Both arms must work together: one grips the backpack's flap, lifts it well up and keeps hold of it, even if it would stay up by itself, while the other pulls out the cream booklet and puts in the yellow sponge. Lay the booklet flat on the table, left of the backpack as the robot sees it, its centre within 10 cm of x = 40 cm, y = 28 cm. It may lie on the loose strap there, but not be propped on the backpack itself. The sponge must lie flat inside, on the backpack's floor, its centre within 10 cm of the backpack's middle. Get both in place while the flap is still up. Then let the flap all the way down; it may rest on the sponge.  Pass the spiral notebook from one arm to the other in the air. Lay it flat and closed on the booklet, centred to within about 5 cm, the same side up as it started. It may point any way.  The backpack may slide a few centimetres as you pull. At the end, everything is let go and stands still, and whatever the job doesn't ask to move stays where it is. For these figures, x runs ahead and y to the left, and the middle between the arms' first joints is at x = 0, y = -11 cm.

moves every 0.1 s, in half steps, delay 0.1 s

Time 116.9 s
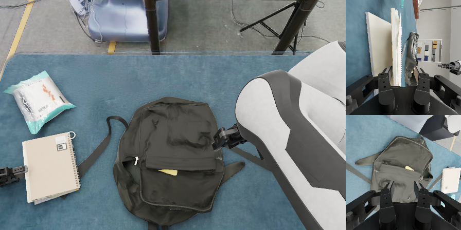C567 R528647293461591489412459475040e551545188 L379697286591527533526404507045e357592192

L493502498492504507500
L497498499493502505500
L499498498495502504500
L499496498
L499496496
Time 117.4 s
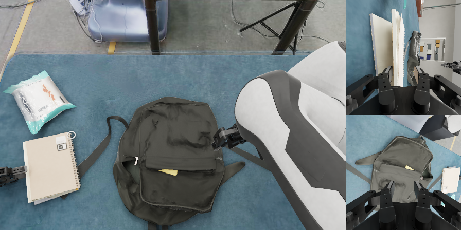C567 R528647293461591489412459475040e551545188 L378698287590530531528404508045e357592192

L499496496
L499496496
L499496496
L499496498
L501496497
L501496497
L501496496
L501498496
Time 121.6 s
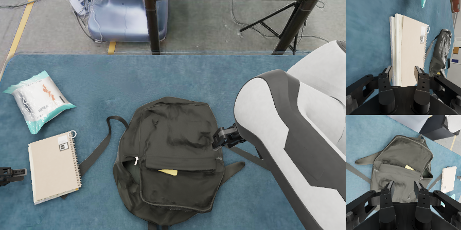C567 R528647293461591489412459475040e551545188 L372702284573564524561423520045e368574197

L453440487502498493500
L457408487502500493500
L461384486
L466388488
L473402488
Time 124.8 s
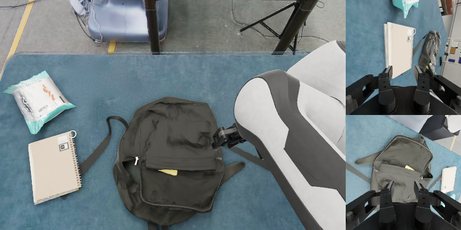C567 R528647293461591489412459475040e551545188 L362680280574563524559422521045e376566192

L500500506
L500502506
L498502507
L498502505
L498502505
L498500505
L498500505
L498500505
L498500505
L498502505
L498502505
L498500505
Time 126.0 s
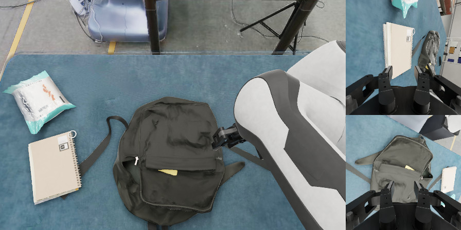C567 R528647293461591489412459475040e551545188 L362680280574562524559422520045e376566191

done
